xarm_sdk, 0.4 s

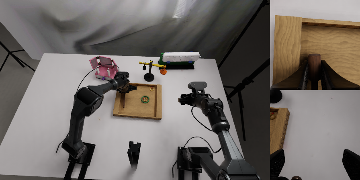R 269 -280 215, 59 5 -81, 6 -100 -1, 85. L 401 88 35, 29 0 -96, 2 -100 0, 16. Camera -119 -6 930, 51 2 -86, 5 -100 0
right.set_servo_cartesian([269.2, -280.5, 214.8, -179.0, -36.0, 2.9])
right.set_gripper_position(721)
left.set_servo_cartesian([400.7, 88.3, 35.0, 179.9, -16.7, 1.1])
left.set_gripper_position(139)

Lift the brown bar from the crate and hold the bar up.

right.set_servo_cartesian([269.2, -280.4, 214.9, -179.0, -36.0, 3.1])
right.set_gripper_position(722)
left.set_servo_cartesian([420.3, 103.2, 106.1, 168.6, -18.5, 15.5])
left.set_gripper_position(0)
